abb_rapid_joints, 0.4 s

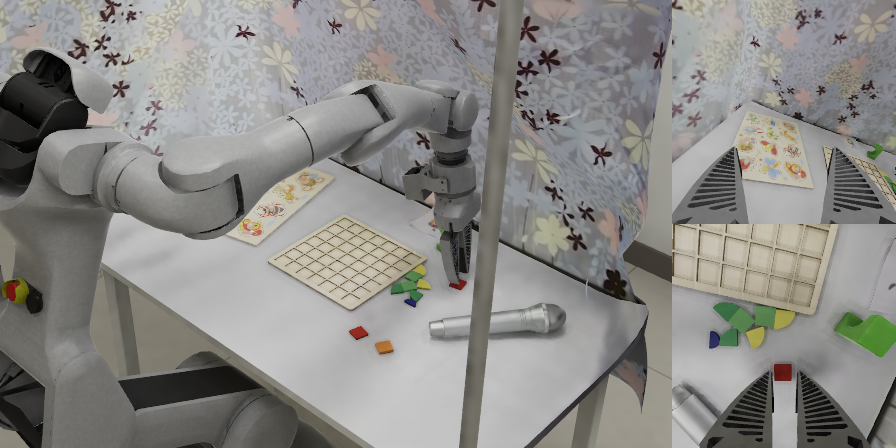R joints 26 -8 -143 -41 43 -9 65, 641 -215 30, 3 -13 -99, 98 20 0, 31. L joints 140 -18 -9 -167 -16 31 -10, 360 267 171, 93 2 -36, 14 -94 31, 119. Camera -683 -1147 1235, 60 57 -57, 69 -73 0
T_ROB_R: MoveAbsJ [26.4,-8.1,-143.4,-41.0,43.4,-9.0,65.0], vmax, fine, tool0;
T_ROB_R: g_MoveTo 31.3;
T_ROB_L: MoveAbsJ [140.2,-18.5,-9.0,-166.9,-16.4,30.7,-10.2], vmax, fine, tool0;
T_ROB_L: g_MoveTo 119.0;

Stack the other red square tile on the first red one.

T_ROB_R: MoveAbsJ [25.6,-6.7,-146.5,-39.7,46.2,-7.7,64.0], vmax, fine, tool0;
T_ROB_R: g_MoveTo 31.4;
